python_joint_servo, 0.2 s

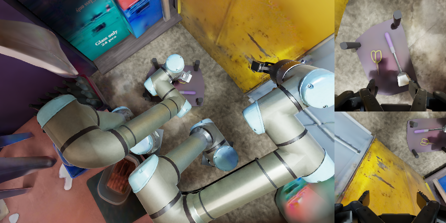R joints 45 -128 111 -96 -69 -40, 375 -258 742, 51 -1 -86, 1 100 0, 87. L joints 51 -95 137 -134 -83 -113, 386 108 382, 10 7 -99, -96 27 -8, 67. Camera 86 10 1391, 10 10 -99, 17 -98 -9
right.servo_j([0.785, -2.235, 1.934, -1.682, -1.211, -0.693])
right.gripper.move(0.087)
left.servo_j([0.895, -1.660, 2.389, -2.344, -1.453, -1.964])
left.gripper.move(0.067)

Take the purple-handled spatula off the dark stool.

left.servo_j([0.893, -1.615, 2.395, -2.387, -1.465, -2.010])
